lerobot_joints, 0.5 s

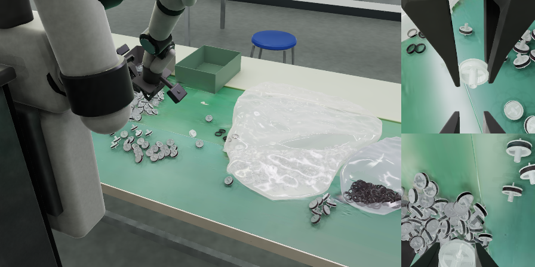R joints -92 0 -116 -72 -99 -15 5, 455 64 132, 32 33 -89, -94 20 -27, 21. L joints -38 40 -45 -63 24 -40 -76, 470 110 140, -15 -86 -49, -91 31 -26, 14. Camera -441 -506 692, 76 34 -55, 41 -91 0
{"right_j1.pos": -92.1, "right_j2.pos": -0.1, "right_j3.pos": -116.1, "right_j4.pos": -72.1, "right_j5.pos": -99.0, "right_j6.pos": -14.6, "right_j7.pos": 5.2, "right_grip.pos": 24, "left_j1.pos": -37.8, "left_j2.pos": 39.7, "left_j3.pos": -45.0, "left_j4.pos": -62.8, "left_j5.pos": 24.1, "left_j6.pos": -40.0, "left_j7.pos": -76.1, "left_grip.pos": 16}

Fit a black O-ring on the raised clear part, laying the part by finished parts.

{"right_j1.pos": -91.0, "right_j2.pos": 0.5, "right_j3.pos": -114.3, "right_j4.pos": -71.6, "right_j5.pos": -104.7, "right_j6.pos": -14.6, "right_j7.pos": 7.5, "right_grip.pos": 17, "left_j1.pos": -37.8, "left_j2.pos": 39.7, "left_j3.pos": -45.0, "left_j4.pos": -62.8, "left_j5.pos": 24.0, "left_j6.pos": -40.0, "left_j7.pos": -76.1, "left_grip.pos": 17}
